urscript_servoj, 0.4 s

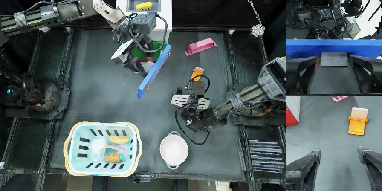R joints 23 17 34 -50 82 152, 54 -179 67, 86 -8 -50, -13 -99 -6, 60. L joints 19 0 -1 -46 63 50, 17 -3 306, -47 -63 -62, -87 44 21, 50. Camera -244 3 777, 34 2 -94, 3 -100 -1
servoj([0.4022, 0.2956, 0.5993, -0.8747, 1.4375, 2.6467]) # right
rq_move(15) # right
servoj([0.3282, -0.0008, -0.0164, -0.8011, 1.0959, 0.8756]) # left
rq_move(56) # left

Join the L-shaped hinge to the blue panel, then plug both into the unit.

servoj([0.2964, 0.3738, 0.6374, -0.8345, 1.4260, 2.7089]) # right
rq_move(13) # right
rq_move(225) # left
